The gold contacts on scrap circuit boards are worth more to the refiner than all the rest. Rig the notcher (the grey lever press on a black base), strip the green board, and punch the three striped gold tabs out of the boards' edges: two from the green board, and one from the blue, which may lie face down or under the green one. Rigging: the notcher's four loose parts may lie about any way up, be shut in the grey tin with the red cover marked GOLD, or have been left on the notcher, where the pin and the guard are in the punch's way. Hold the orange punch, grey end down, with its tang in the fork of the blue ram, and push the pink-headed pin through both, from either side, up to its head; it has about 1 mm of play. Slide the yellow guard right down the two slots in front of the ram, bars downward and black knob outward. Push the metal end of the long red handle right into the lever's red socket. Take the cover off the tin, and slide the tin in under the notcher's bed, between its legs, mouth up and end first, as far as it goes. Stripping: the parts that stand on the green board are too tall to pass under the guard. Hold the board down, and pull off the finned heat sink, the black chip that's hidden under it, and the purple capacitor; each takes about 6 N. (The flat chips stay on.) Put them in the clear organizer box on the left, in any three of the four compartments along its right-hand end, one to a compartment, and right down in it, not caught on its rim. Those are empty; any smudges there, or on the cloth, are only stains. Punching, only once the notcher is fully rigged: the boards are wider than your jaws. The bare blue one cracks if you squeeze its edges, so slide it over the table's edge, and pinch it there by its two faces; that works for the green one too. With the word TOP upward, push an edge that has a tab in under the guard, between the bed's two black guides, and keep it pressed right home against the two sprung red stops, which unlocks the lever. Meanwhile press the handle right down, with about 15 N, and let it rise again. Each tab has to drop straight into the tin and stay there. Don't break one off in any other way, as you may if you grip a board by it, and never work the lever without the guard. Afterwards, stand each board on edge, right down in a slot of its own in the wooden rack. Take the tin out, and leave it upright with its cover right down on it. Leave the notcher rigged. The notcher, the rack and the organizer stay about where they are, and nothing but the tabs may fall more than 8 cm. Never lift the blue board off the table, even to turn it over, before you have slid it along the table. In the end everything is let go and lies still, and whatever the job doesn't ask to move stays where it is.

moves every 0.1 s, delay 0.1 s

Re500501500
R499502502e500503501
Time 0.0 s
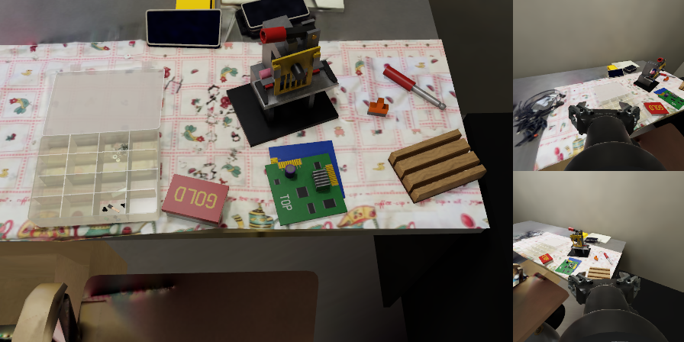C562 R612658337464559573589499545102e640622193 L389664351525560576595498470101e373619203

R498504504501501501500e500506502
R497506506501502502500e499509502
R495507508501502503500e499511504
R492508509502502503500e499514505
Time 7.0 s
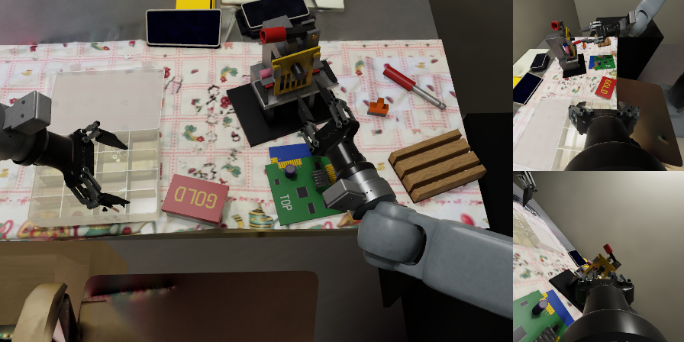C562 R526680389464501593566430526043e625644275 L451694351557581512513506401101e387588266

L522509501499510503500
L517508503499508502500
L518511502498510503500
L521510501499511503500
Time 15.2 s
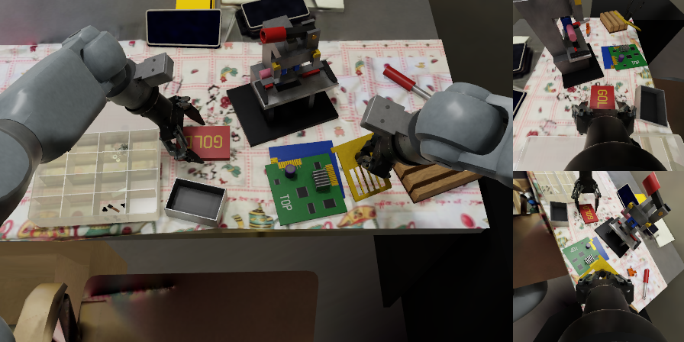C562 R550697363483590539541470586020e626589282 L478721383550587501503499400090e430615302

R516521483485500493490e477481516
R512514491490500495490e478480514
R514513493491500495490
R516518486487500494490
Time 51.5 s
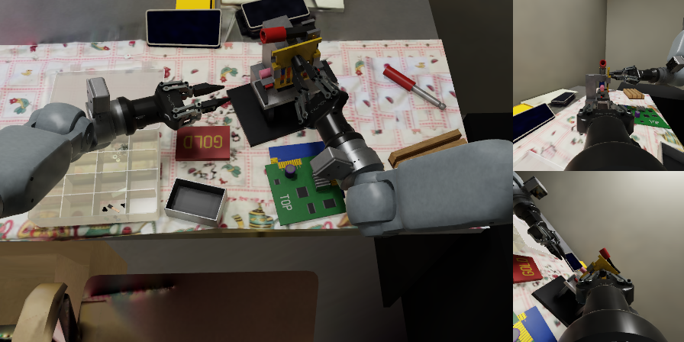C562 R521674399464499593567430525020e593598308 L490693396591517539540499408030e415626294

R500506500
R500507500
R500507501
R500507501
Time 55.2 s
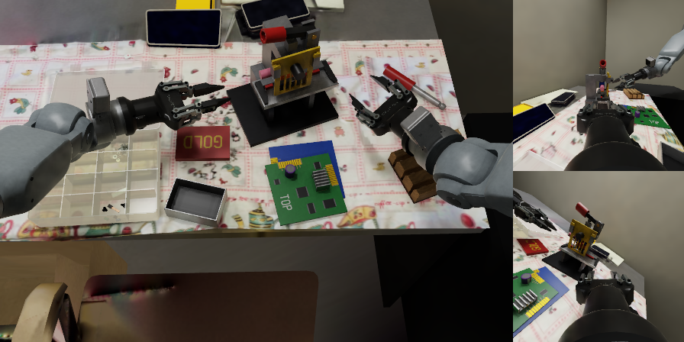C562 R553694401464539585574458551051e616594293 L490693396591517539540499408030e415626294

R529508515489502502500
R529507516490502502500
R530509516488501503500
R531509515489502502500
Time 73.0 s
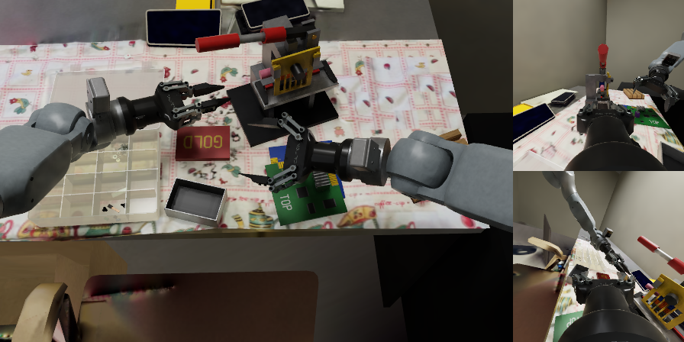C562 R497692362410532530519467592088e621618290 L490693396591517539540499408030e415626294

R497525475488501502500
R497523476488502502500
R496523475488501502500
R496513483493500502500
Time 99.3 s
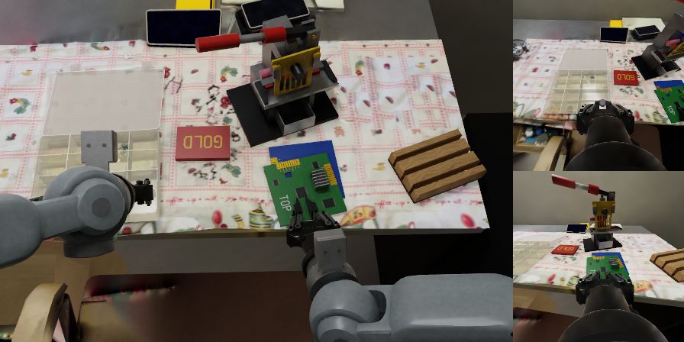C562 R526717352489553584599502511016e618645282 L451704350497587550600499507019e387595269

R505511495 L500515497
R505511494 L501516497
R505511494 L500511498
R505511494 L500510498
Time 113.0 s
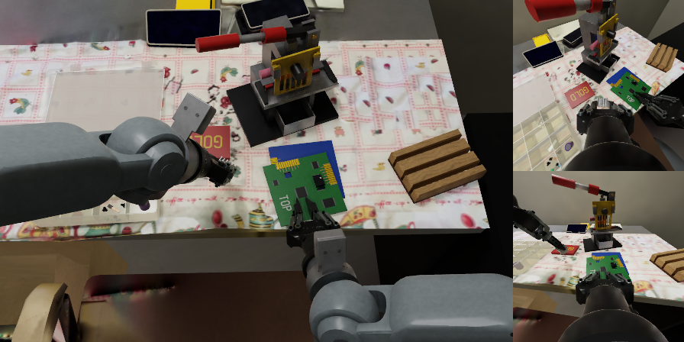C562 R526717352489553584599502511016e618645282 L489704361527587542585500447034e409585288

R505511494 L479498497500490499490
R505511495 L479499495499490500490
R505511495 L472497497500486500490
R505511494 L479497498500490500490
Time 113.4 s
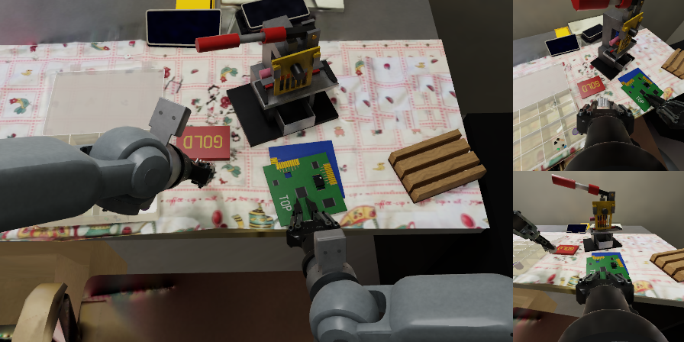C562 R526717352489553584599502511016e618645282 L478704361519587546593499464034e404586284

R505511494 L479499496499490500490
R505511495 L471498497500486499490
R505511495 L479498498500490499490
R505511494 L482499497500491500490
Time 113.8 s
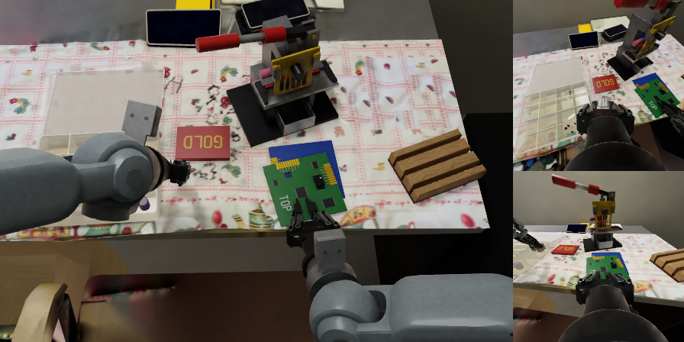C562 R526717352489553584599502511016e618645282 L467704360510587548598499481034e400586280

R505511494 L479497498500489500490
R505511495 L478498497500490500490
R505511495 L488498498500495500490
R505511494 L491499498500496499490
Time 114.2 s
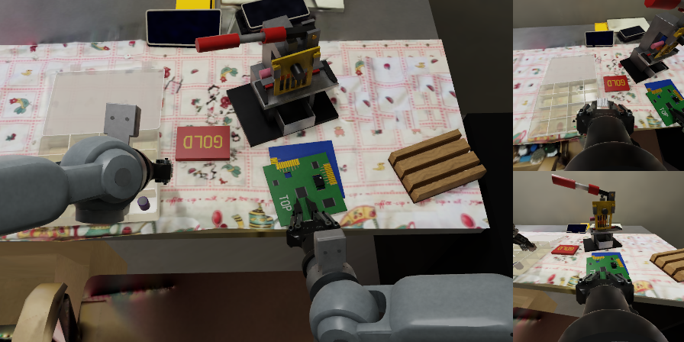C562 R526717352489553584599502511016e618645282 L459703360503587549600500494034e397586278

R505511494 L490498499500495499490
R505511495 L489498498500495500490
R505511495 L492498499500496500490
R505511494 L493498498500496500490
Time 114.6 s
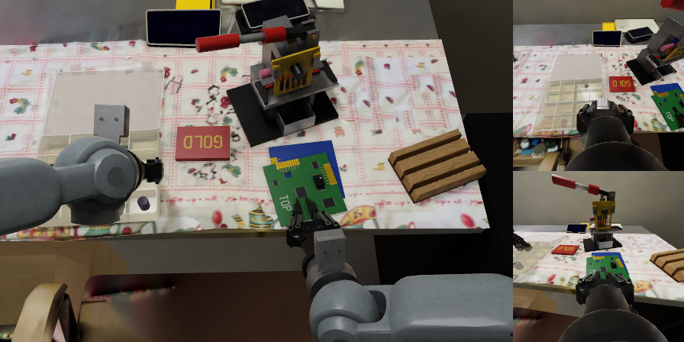C562 R526717352489553584599502511016e618645282 L455703360500587550600499500034e396587277

R505511494 L493498499500496500490
R505511495 L494498499500497499490
R505511495 L494498499500497499490
R505511494 L495498499
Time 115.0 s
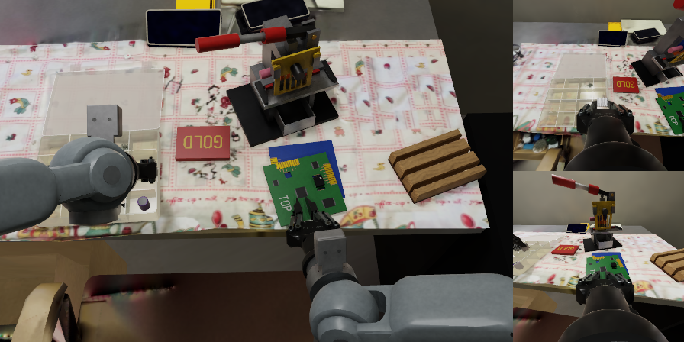C562 R526717352489553584599502511016e618645282 L452703359498587549600499506034e395587276

R505511494 L498498500
R505511495
R505511495
R505511494
R505511494
R505511495
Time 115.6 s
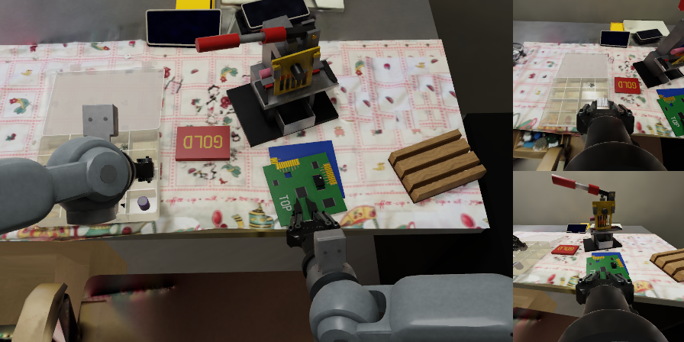C562 R526717352489553584599502511016e618645282 L450703359497587549600499508034e395587275

R505511495
R505511494
R505511494
R505511495 L501505498
R505511495 L501510496
R505511494 L500514496
R505511494 L500515498
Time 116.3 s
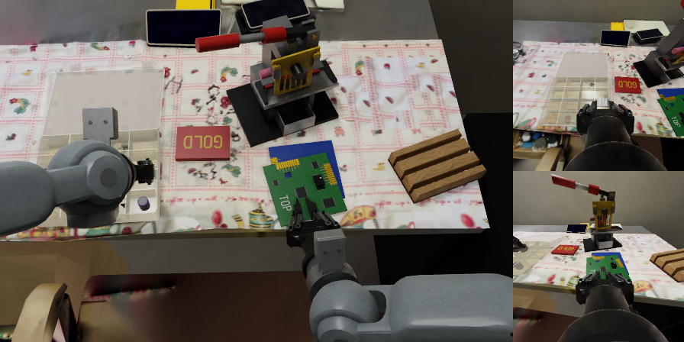C562 R526717352489553584599502511016e618645282 L450705359497587549600499508034e395588276

R505511495 L500509500
R505511495 L500508501
R505511494 L500509502
R505511494 L500510500
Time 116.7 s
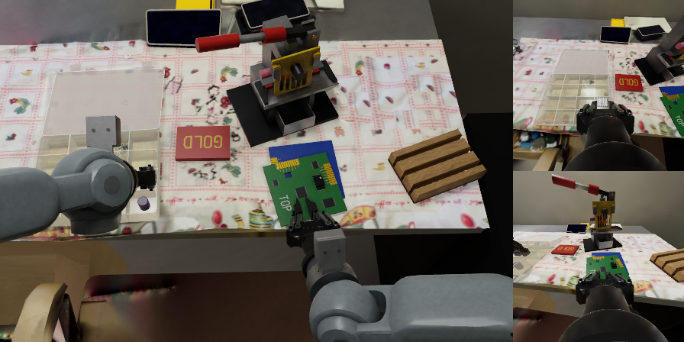C562 R526717352489553584599502511016e618645282 L451709358498587549600499508034e395590277

R505511495 L499506501
R505511495 L500506501
R506511494 L500507501
R505511494 L500509500
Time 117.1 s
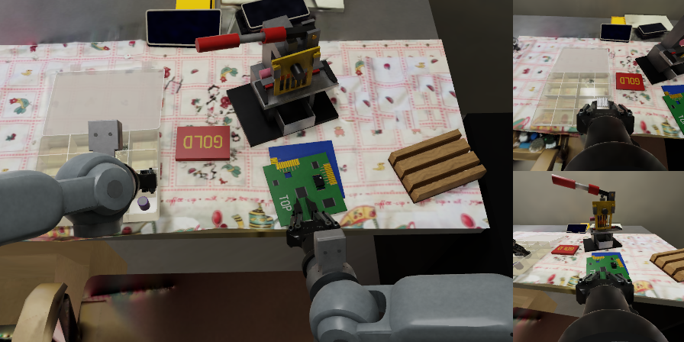C562 R526717352489553584599502511016e618645282 L451712358498587549600499508034e396591278

R505511494 L500508501
R505511495 L500505501501499501514
R505511495 L500502501501500501507
R506511494 L500501500500500501505
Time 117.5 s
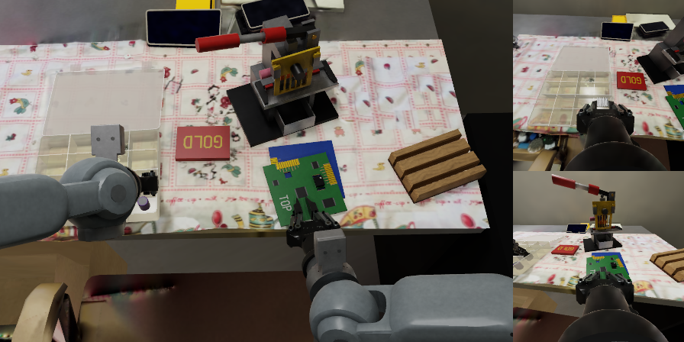C562 R526717352489553584599502511016e618645282 L450714359497587550600499508037e396592279

R505511494
R505511494
R505511495
R505511495
R506511494
R505511494
R505511494
R505511495
R505511495
R506511494
R506511494
R505511494 L500491500
R505511494 L500482500
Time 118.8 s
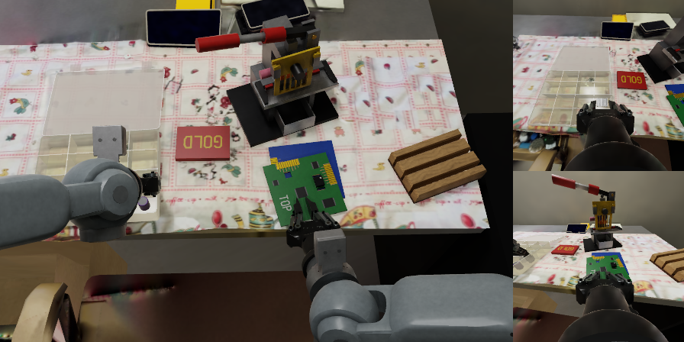C562 R526717352489553584599502511016e618645282 L450714358496587549600500508041e396592279

R505511494 L502472501
R505511494 L502470500500501499500
R505511495 L516478501500508499500
R505511495 L528489502501514500500
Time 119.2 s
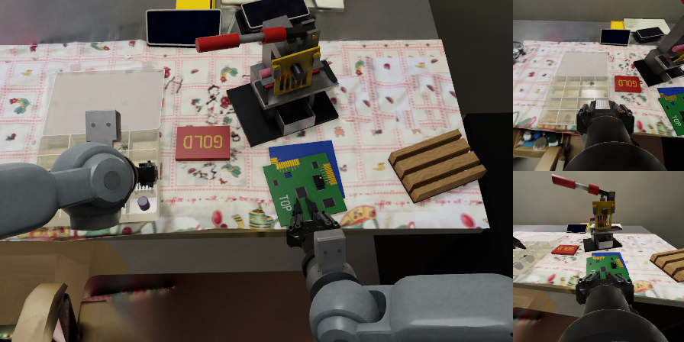C562 R526717352489553584599502511016e618645282 L452704358497587549600499506041e395587276

R506511494 L536497501500518500500
R506511494 L537500502500518500500
R505511494 L523499503501511500500
R505511494 L523501502500511500500
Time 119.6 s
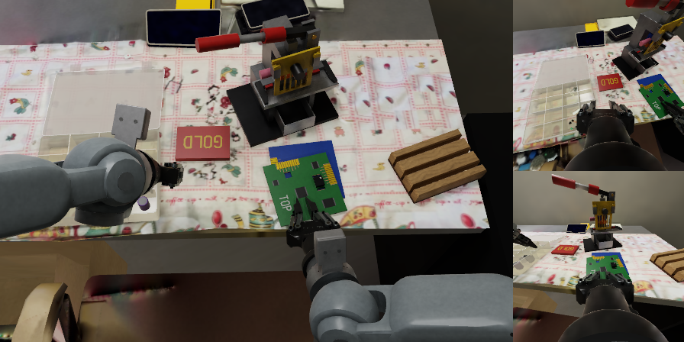C562 R526717352489553584599502511016e618645282 L464703359508587549599499485041e398586278

R505511494 L531502502500516500500
R505511494 L523501502500511500500
R505511495 L522501502500511500500
R505511495 L532502502500516500500
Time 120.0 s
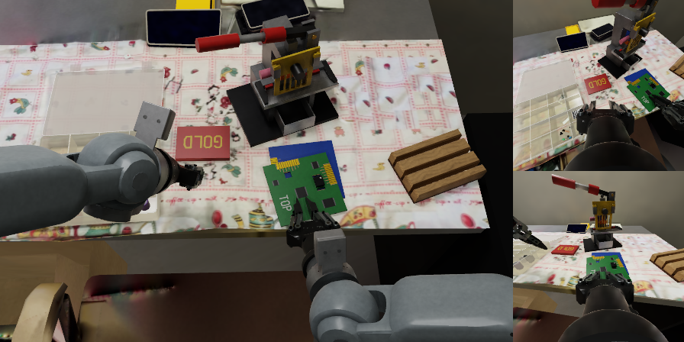C562 R526717352489553584599502511016e618645282 L474703359516587547595499468041e402585282

R506511494 L523501502500511500500
R506511494 L522501503501511500500
R505511494 L530502502501515500500
R505511494 L523502501500511500500
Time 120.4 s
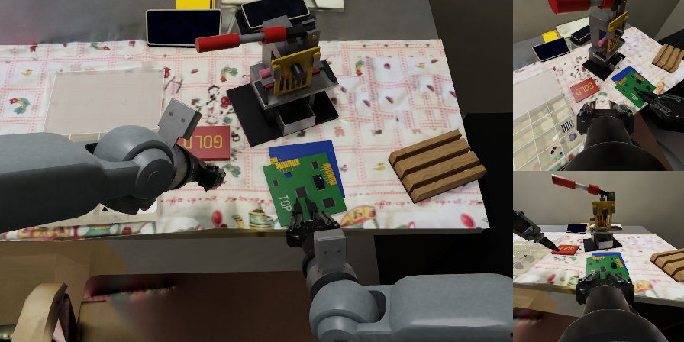C562 R526717352489553584599502511016e618645282 L487704359527587543585500448041e407585286

R505511494 L522501503500511500500
R505511494 L530502503500515500500
R505511495 L523501502500511500500
R505511495 L521501503500511500500
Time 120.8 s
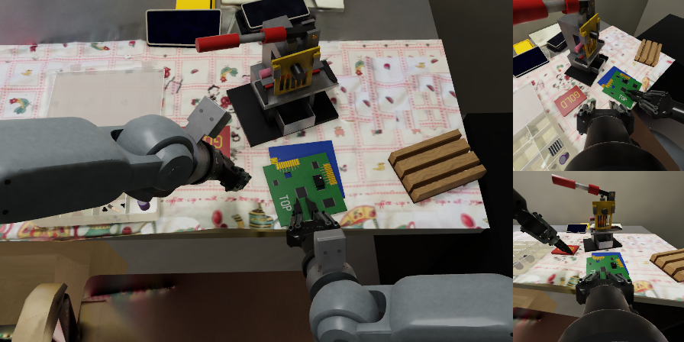C562 R526717352489553584599502511016e618645282 L498705359534587537574499433041e413586291

R506511494 L529502502500515500500
R506511494 L522502503500511500500e522495511
R505511494 L522501504500511500500e523495510
R505511494 L527502504501515501500
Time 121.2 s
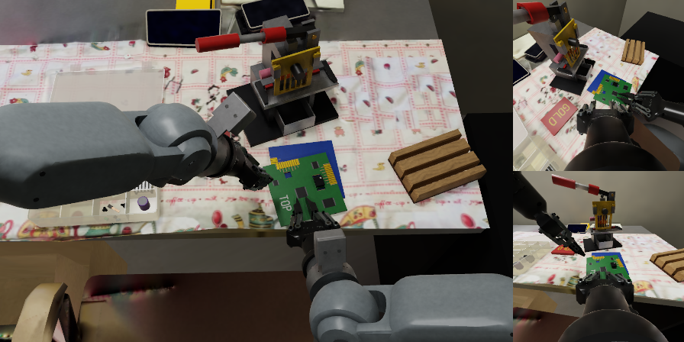C562 R526717352489553584599502511016e618645282 L509706359541586529561498420041e421586295

R505511494 L521501504501511501500
R505511494 L519501503500510500500
R505511495 L523501503500512500500
R505511495 L523501503501511500500
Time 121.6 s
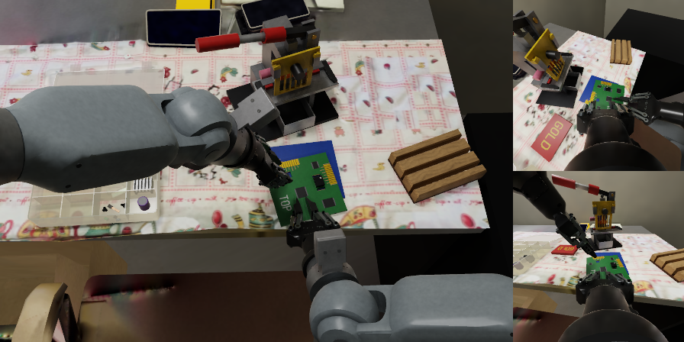C562 R526717352489553584599502511016e618645282 L518707360545587521545499411041e429586299

R506511494 L512500504501506500500
R506511494 L509500503500504500500
R505511494 L511501502500506500500e504510504
R505511494 L512501501500506500500e503511504
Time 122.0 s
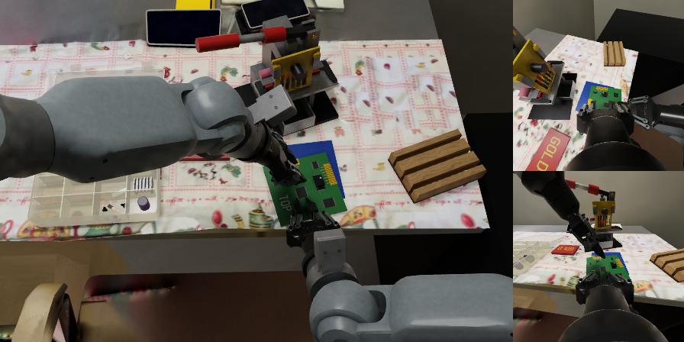C562 R526717352489553584599502511016e618645282 L524707360547586518537499407041e434587301

R505511494 L508500502500504500500
R505511494 L507499502501504500500
R506511495 L507500501500504500500
R505511495 L507501500500504500500
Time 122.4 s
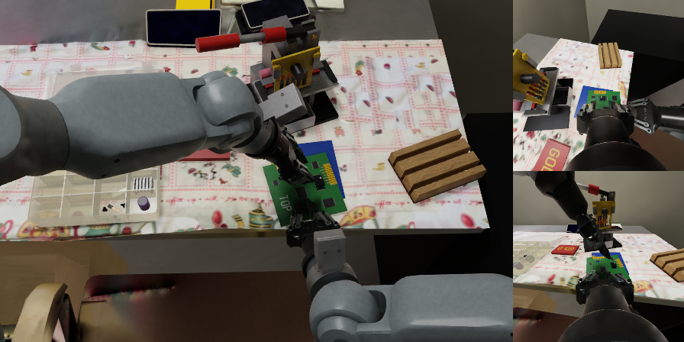C562 R526717352489553584599502511016e618645282 L529707361548586514529499404041e436590302

R505511494 L506500502500503501500e501509502
R506511494 L504501501500502501500e498510502
R506511495 L502499502
R505511494 L498499502
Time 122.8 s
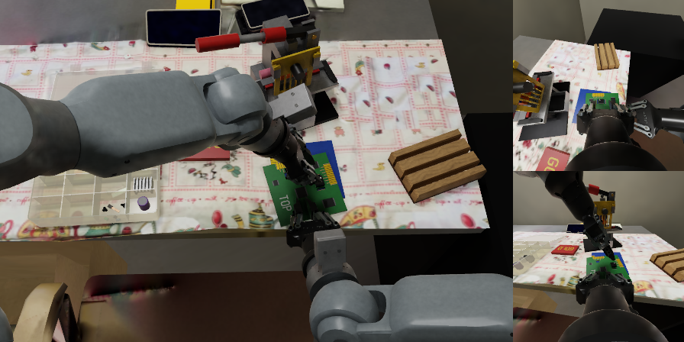C562 R526717352489553584599502511016e618645282 L532708360548587512525499403041e437593303

R505511494 L498499501
R505511494
R505511494
R505511495
R505511495
R506511494
R506511494 L501508500
R505511494 L502515501
R505511494 L502512500
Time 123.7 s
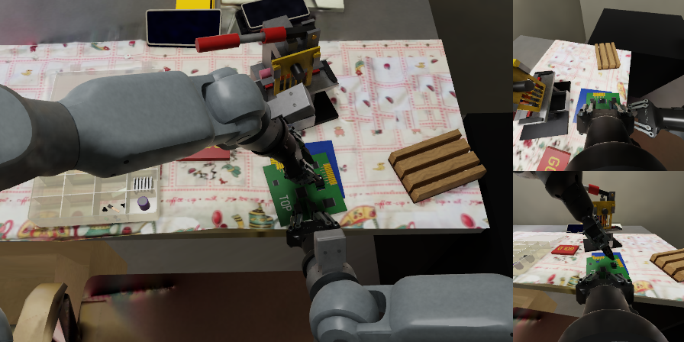C562 R526717352489553584599502511016e618645282 L531708361548587512525500403040e437593303

R505511494 L502510501
R505511494 L502510502e498514502
R505511495 L501510500500499500500e496515501
R505511494 L502507502
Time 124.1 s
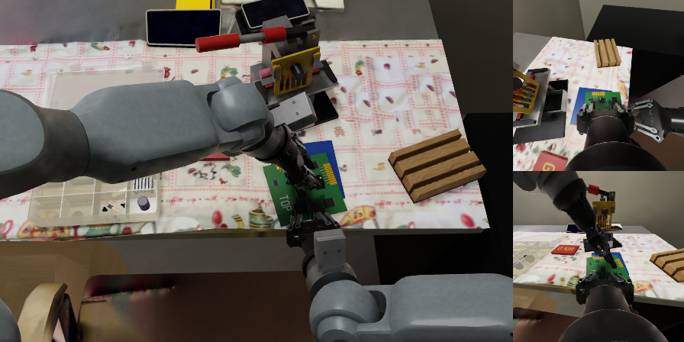C562 R526717352489553584599502511016e618645282 L532714361548587512525499403040e438598304

R506511494 L503506503
R505511495 L503506501
R505511494 L504506501
R506511494 L503507502
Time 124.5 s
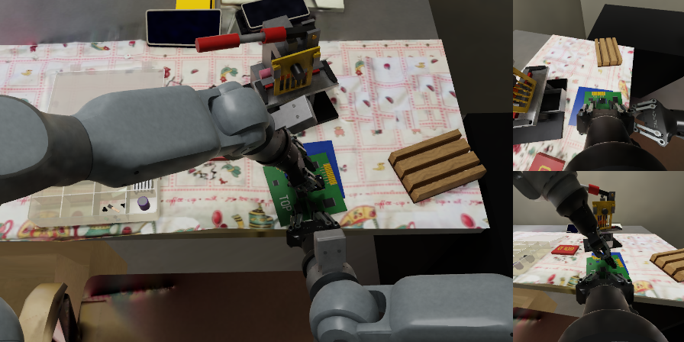C562 R526717352489553584599502511016e618645282 L533716361549587512526499403040e438601304

R506511495 L503507501e500511501
R505511494 L502504501e498509500
R505511494
R505511494 L499500502500500500460
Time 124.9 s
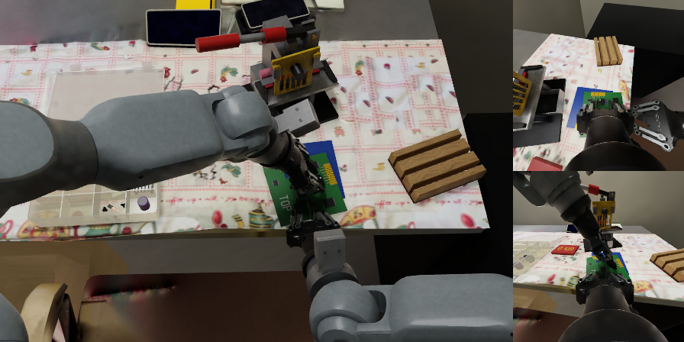C562 R526717352489553584599502511016e618645282 L534718361549587512525499403040e438604305

R505511494 L499501501500500500460
R505511495 L499501501500500500472
R505511495 L500501500500500500482
R506511494 L500501500500500500482
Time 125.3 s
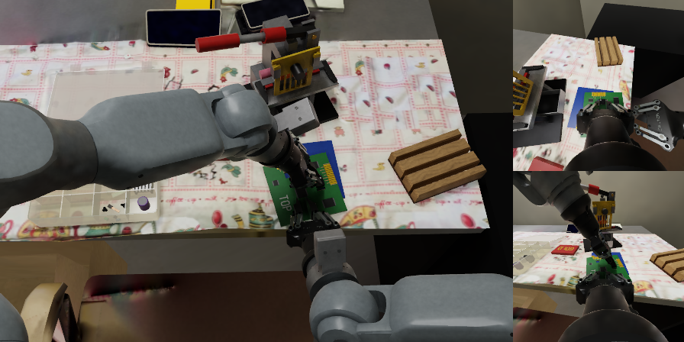C562 R526717352489553584599502511016e618645282 L534718361549587512525499403019e438603305

R506511494 L500501500500500500482
R505511494
R505511494
R505511494
R505511495
R505511495
R506511494
R506511494
R505511494
R505511494 L499496500
R505511494 L499492500
R505511495 L500489500
R506511495 L500488500
R506511495 L500484500
R505511494 L501481499
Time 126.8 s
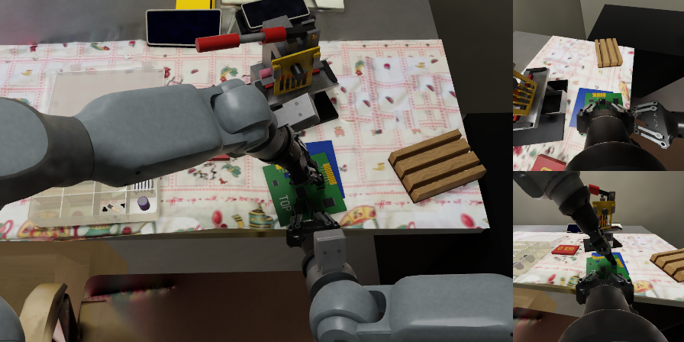C562 R525717352489553584599502511016e618645282 L533714362548587512526499403019e437601304

R505511494 L490475500
R506511495 L477472501500501500490
R506511495 L467482503500502500490
R506511495 L465494501
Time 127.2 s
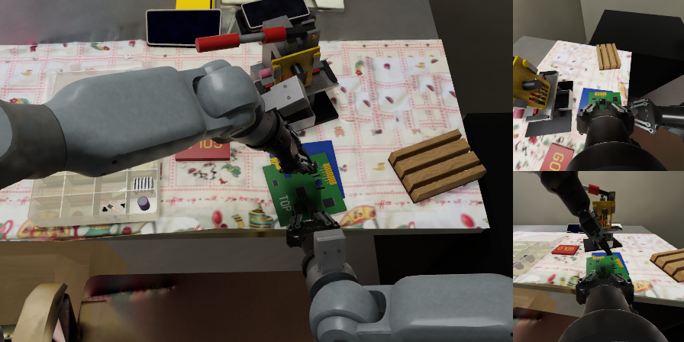C562 R525717352489553584599502511016e618645282 L528705363549586512524499403019e432596302

R505511494 L463501500500502500490
R505511494 L479498501
R506511495 L479498501
R506511495 L472498501500502500490
